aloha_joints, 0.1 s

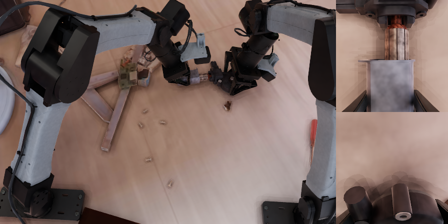R joints 15 125 92 -59 -18 95, 371 -153 19, -13 29 -95, -98 -18 8, 71. L joints -35 130 97 -39 20 40, 379 -20 25, 4 -45 -89, -98 -19 5, 42. Camera -115 6 709, 48 2 -88, 6 -100 0
[-0.602, 2.261, 1.691, -0.686, 0.357, 0.706, 0.43, 0.267, 2.187, 1.602, -1.031, -0.321, 1.665, 0.72]

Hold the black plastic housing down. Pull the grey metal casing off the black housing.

[-0.560, 2.152, 1.592, -0.659, 0.372, 0.768, 0.00, 0.251, 2.160, 1.638, -1.034, -0.365, 1.649, 0.30]
